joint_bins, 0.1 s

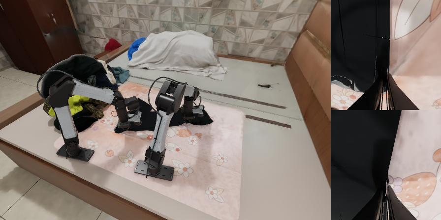R joints -18 115 84 -57 0 50, 362 -347 36, 3 -1 -100, -93 -37 -2, 9. L joints -49 99 62 -51 -4 20, 210 7 40, 9 1 -100, -93 -36 -9, 9. Camera -389 -376 757, 74 17 -65, 23 -97 0

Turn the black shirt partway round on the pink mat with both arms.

131 139 146 121 127 118 0 120 133 135 126 128 107 0
